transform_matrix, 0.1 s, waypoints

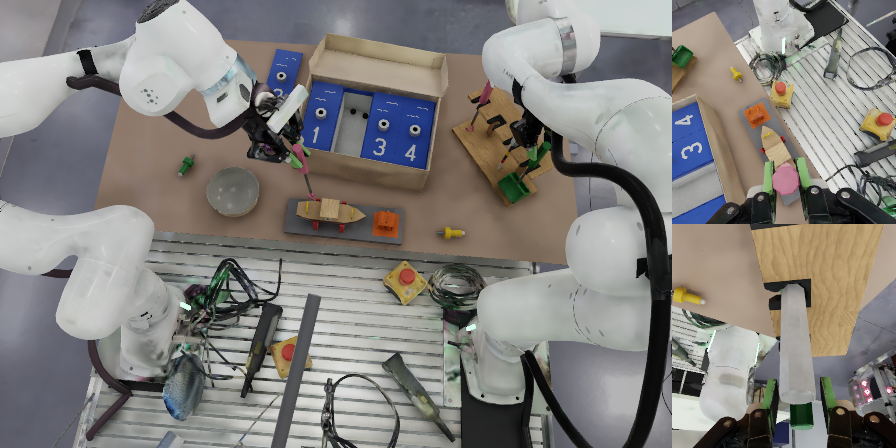R 339 -429 210, -42 -28 -86, 55 -84 0, 41. L 221 68 315, -23 -59 -77, -90 42 -6, 19. Camera -248 -25 1162, 37 1 -93, 8 -100 1
right matrix: 0.722 0.550 -0.420 0.339 0.475 -0.835 -0.277 -0.429 -0.503 0.001 -0.864 0.210; gripper: 0.041
left matrix: -0.361 -0.905 -0.227 0.221 -0.688 0.423 -0.590 0.068 0.630 -0.057 -0.774 0.315; gripper: 0.019

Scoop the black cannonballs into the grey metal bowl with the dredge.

right matrix: 0.728 0.541 -0.420 0.336 0.467 -0.841 -0.274 -0.431 -0.501 0.003 -0.865 0.203; gripper: 0.040
left matrix: -0.361 -0.905 -0.227 0.222 -0.688 0.422 -0.590 0.067 0.629 -0.057 -0.775 0.314; gripper: 0.000
